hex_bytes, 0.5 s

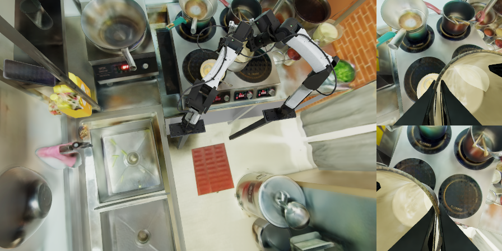R 393 783 629, -20 89 41, 88 -2 48, 7. L 274 781 613, 10 76 64, 99 -1 -14, 11. Camera 1382, 10 97 23, 100 -10 0

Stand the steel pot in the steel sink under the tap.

7F77F37FB7FE8067EEFFF8018057FD8037FA80CFFF
